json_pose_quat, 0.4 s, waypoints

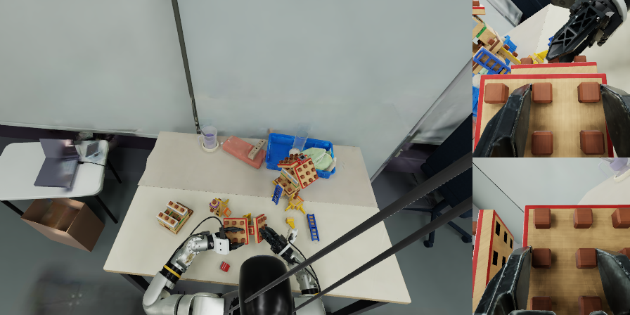R 297 -51 130, 70 70 13, 57 -44 -70, 45. L 248 42 169, 28 -93 -22, -79 -9 -61, 45. Camera -103 78 1016, 66 -1 -75, 2 -100 3
{"right": {"position": [0.297, -0.051, 0.130], "rotation": [0.531, -0.659, -0.002, -0.533], "gripper": 0.045}, "left": {"position": [0.248, 0.042, 0.169], "rotation": [0.185, 0.439, -0.648, 0.595], "gripper": 0.045}}

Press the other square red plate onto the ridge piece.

{"right": {"position": [0.296, -0.038, 0.133], "rotation": [0.538, -0.650, -0.004, -0.536], "gripper": 0.000}, "left": {"position": [0.249, 0.041, 0.170], "rotation": [0.183, 0.432, -0.650, 0.598], "gripper": 0.000}}
